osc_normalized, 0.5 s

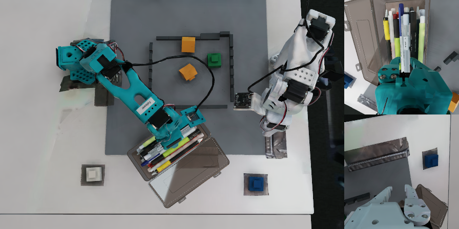R -157 -172 113, -24 10 -97, -96 13 25, 19. L -191 23 55, -13 -9 -99, 80 58 -16, 17. Camera -255 -14 863, 15 5 -99, 6 -100 -4

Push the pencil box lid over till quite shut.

[0.000, 0.000, 0.000, 0.000, 0.000, 0.000, 0.64, 0.013, 0.015, 0.128, 0.014, -0.010, 0.000, 0.71]
